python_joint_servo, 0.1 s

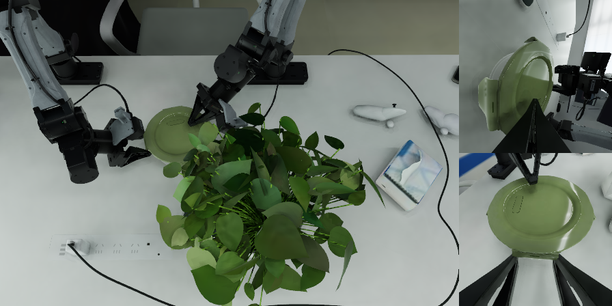R joints 23 114 67 -40 -52 -83, 268 -47 59, -28 74 -61, 94 33 -3, 53. L joints -37 67 19 12 17 -74, 222 81 95, 45 -70 -56, 24 -51 83, 0. Camera 692 165 834, -46 1 -89, 1 100 1
right.servo_j([0.410, 1.982, 1.174, -0.692, -0.908, -1.446])
right.gripper.move(0.053)
left.servo_j([-0.647, 1.161, 0.326, 0.217, 0.291, -1.293])
left.gripper.move(0.000)

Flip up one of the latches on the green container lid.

right.servo_j([0.417, 1.991, 1.197, -0.718, -0.916, -1.487])
right.gripper.move(0.040)
left.servo_j([-0.651, 1.177, 0.281, 0.235, 0.284, -1.293])
